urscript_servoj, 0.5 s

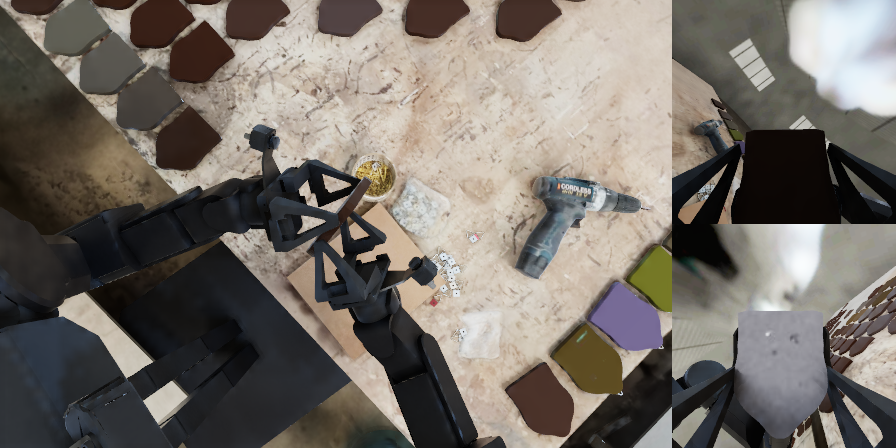R joints -52 33 94 -102 -105 36 -17, 314 59 244, 12 91 39, 57 26 -78, 93. L joints -9 -11 -12 127 73 -5 -17, 341 83 272, 75 -56 37, -58 -28 77, 98. Camera 287 20 819, 6 8 -100, 82 -58 0
servoj([-0.9020, 0.5706, 1.6335, -1.7840, -1.8286, 0.6258, -0.2997]) # right
rq_move(17) # right
servoj([-0.1529, -0.1895, -0.2152, 2.2129, 1.2784, -0.0940, -0.2948]) # left
rq_move(4) # left

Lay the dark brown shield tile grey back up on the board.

servoj([-0.9379, 0.7089, 1.6741, -1.8102, -1.7770, 0.5995, -0.1894]) # right
rq_move(61) # right
servoj([-0.0871, -0.3174, -0.1582, 2.2628, 1.4511, 0.1454, -0.4980]) # left
rq_move(0) # left
